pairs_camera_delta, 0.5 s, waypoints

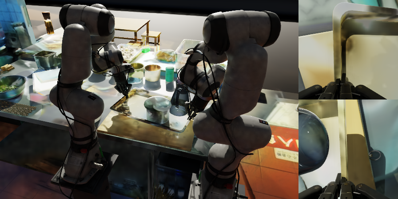R 227 104 1264, -30 71 64, 83 52 -19, 6. L -148 -19 1460, 26 89 38, 85 -2 -53, 5. Camera 865, 0 -84 -54

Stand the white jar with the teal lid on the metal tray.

R: position x=+16 y=-15 z=-28 rotation rx=+0.1 ry=+1.1 rz=-0.8 grip=+20 | L: position x=-2 y=-21 z=-16 rotation rx=+0.6 ry=+1.6 rz=-1.0 grip=+21
